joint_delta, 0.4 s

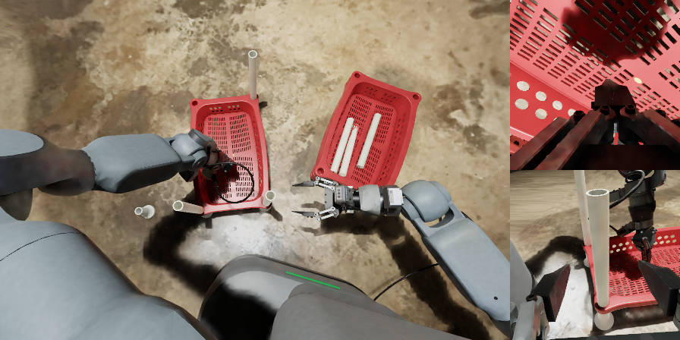R joints -54 57 -14 101 12 -4 -59, 243 113 287, -19 92 -34, 98 20 0, 71. L joints 10 -21 79 -88 106 -16 -4, 346 341 71, 22 -28 -93, 51 85 -13, 0. Camera 156 204 903, 22 6 -97, 26 -97 0

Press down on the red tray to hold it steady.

R512515490489494500492499 L517478504532499519496500
